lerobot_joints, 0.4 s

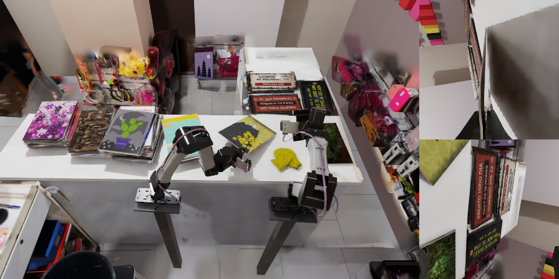R joints -10 53 46 -27 -21 -103, 310 -303 261, 83 21 -52, 50 13 86, 90. L joints -63 123 40 68 -22 86, 271 -84 71, 74 -63 -25, -17 18 -97, 4. Camera -588 28 1178, 64 5 -77, 7 -100 0
{"right_j1.pos": -9.6, "right_j2.pos": 52.8, "right_j3.pos": 46.5, "right_j4.pos": -26.9, "right_j5.pos": -20.5, "right_j6.pos": -102.8, "right_grip.pos": 100, "left_j1.pos": -63.2, "left_j2.pos": 122.9, "left_j3.pos": 39.8, "left_j4.pos": 67.7, "left_j5.pos": -22.1, "left_j6.pos": 85.6, "left_grip.pos": 4}

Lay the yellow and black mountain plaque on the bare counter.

{"right_j1.pos": -9.6, "right_j2.pos": 52.8, "right_j3.pos": 46.5, "right_j4.pos": -26.9, "right_j5.pos": -20.5, "right_j6.pos": -102.8, "right_grip.pos": 100, "left_j1.pos": -63.0, "left_j2.pos": 127.6, "left_j3.pos": 41.4, "left_j4.pos": 74.7, "left_j5.pos": -15.9, "left_j6.pos": 87.2, "left_grip.pos": 0}
